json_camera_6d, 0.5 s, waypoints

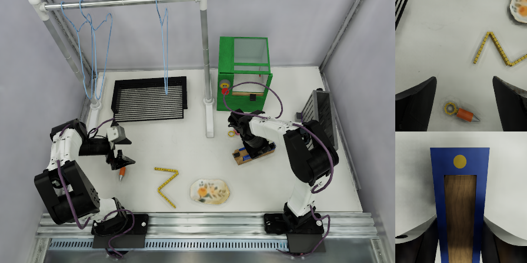R 232 79 1043, 48 29 83, 35 81 -48, 46. L -243 71 933, 85 0 52, 30 81 -50, 79. Camera 980, -4 -50 -87
{"right": {"position": [0.232, 0.079, 1.043], "rotation": [0.808, -0.516, -0.282, 0.346, 0.805, -0.481], "gripper": 0.046}, "left": {"position": [-0.243, 0.071, 0.933], "rotation": [0.424, -0.582, -0.694, 0.303, 0.813, -0.497], "gripper": 0.079}}

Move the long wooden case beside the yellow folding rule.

{"right": {"position": [0.225, 0.069, 1.028], "rotation": [0.810, -0.515, -0.282, 0.343, 0.805, -0.484], "gripper": 0.000}, "left": {"position": [-0.243, 0.070, 0.934], "rotation": [0.427, -0.582, -0.692, 0.303, 0.813, -0.497], "gripper": 0.080}}
